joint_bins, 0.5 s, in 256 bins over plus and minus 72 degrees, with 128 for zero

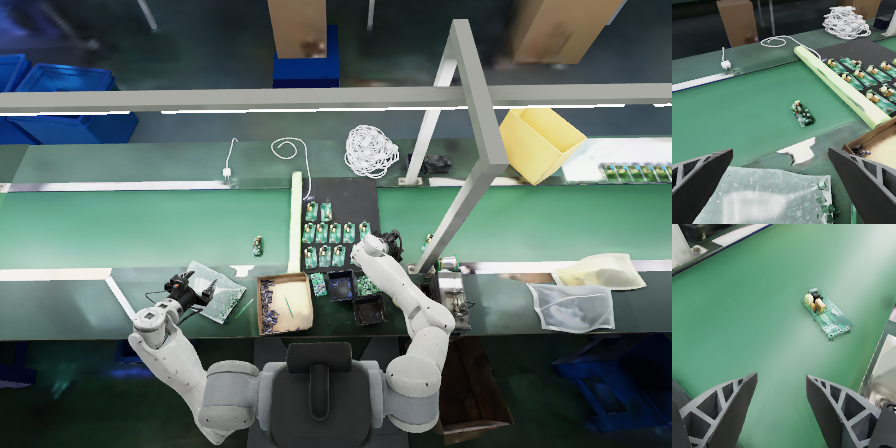R joints -49 -64 34 -72 92 -5 -84, 534 -276 55, 42 -56 -71, -80 -60 -1, 40. L joints 101 -73 -141 -115 19 36 -82, 356 413 206, 76 -27 -59, -37 -93 -6, 80. Camera -9 -37 1336, 45 0 -89, -1 -100 -1

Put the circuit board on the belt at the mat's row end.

125 133 133 129 128 132 136 159 128 128 128 128 128 128 128 255
